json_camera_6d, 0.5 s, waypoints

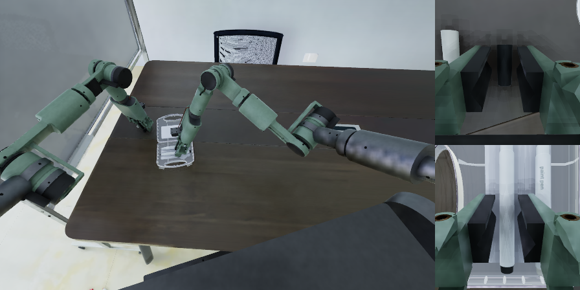R -152 20 804, -40 60 69, -14 -78 60, 17. L -308 -78 887, 8 41 91, 92 31 -23, 20. Base. Head -17 53. Camera 677, 0 -61 -79
{"right": {"position": [-0.152, 0.020, 0.804], "rotation": [-0.907, -0.142, -0.397, -0.142, -0.784, 0.604], "gripper": 0.017}, "left": {"position": [-0.308, -0.078, 0.887], "rotation": [0.378, -0.858, 0.349, 0.922, 0.315, -0.226], "gripper": 0.020}, "base": [0.000, 0.000, 0.000], "head": [-0.290, 0.930]}

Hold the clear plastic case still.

{"right": {"position": [-0.155, -0.016, 0.759], "rotation": [-0.869, -0.398, -0.293, 0.081, -0.700, 0.709], "gripper": 0.052}, "left": {"position": [-0.303, -0.115, 0.827], "rotation": [0.265, -0.931, 0.249, 0.962, 0.238, -0.136], "gripper": 0.024}, "base": [0.000, 0.000, 0.000], "head": [-0.289, 0.929]}
